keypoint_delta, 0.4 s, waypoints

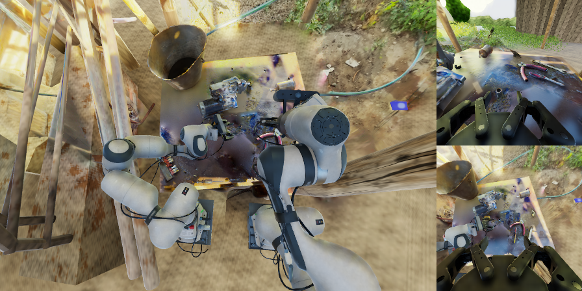R 206 618 305, 3 88 47, 100 1 -8, 89. L 69 1053 478, 83 48 29, 33 0 -94, 68. Camera 1136, -3 94 33, 100 3 0

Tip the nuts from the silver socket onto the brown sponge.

R501500500499499499499499500 L497495496497502501501505493
